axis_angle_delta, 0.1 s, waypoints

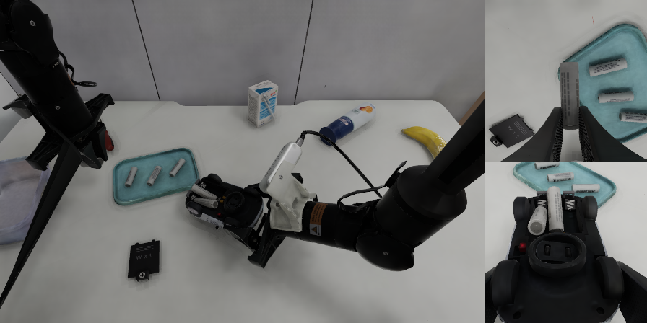R 243 -24 68, 45 75 -49, 87 -48 8, 80. L 318 234 122, -3 -5 -100, 96 -29 -1, 12. Camera 3 -15 465, 66 -2 -75, -2 -100 1

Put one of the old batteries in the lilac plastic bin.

right position: 0.0 0.0 0.0; rotation: -0.74 -0.61 -0.28 0.3; gripper: 3.8
left position: 0.3 9.5 0.2; rotation: 0.67 -0.12 0.74 4.1; gripper: 0.0
